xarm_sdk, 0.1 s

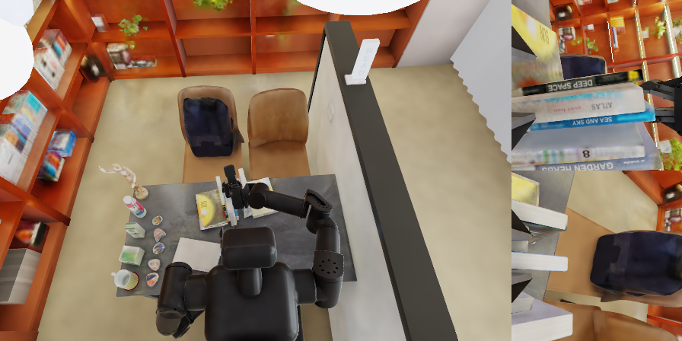R 525 99 242, 67 24 -70, 28 -96 -6, 32. L 339 118 105, 99 13 -1, 13 -98 -14, 50. Camera -109 -29 1480, 49 0 -87, -5 -100 -2
right.set_servo_cartesian([524.8, 98.6, 241.6, -175.2, -45.4, 12.7])
right.set_gripper_position(253)
left.set_servo_cartesian([338.8, 117.9, 105.2, -95.3, -82.0, -77.0])
left.set_gripper_position(399)

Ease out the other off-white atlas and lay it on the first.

right.set_servo_cartesian([525.3, 98.6, 242.4, -175.1, -45.5, 12.6])
right.set_gripper_position(247)
left.set_servo_cartesian([341.3, 108.6, 101.4, -98.7, -83.8, -72.7])
left.set_gripper_position(397)
